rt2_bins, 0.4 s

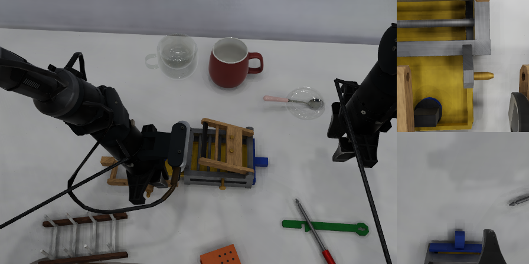R 336 -234 154, 0 10 -100, -100 -3 0, 39. L 298 66 64, -3 -34 -94, -100 3 2, 7. Camera 8 -16 694, 54 3 -84, 5 -100 0

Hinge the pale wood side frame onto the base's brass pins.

0 128 128 128 128 128 128 153 130 127 128 128 128 128 255
